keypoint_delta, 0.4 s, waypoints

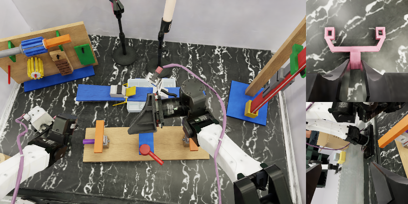R -49 641 216, -99 4 -13, -3 89 46, 80. L -363 857 257, -58 62 54, 69 1 72, 15. Camera 893, 1 91 41, 100 -1 0

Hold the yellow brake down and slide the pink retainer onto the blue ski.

R500500500500496498500504502 L500438527516539462541543482
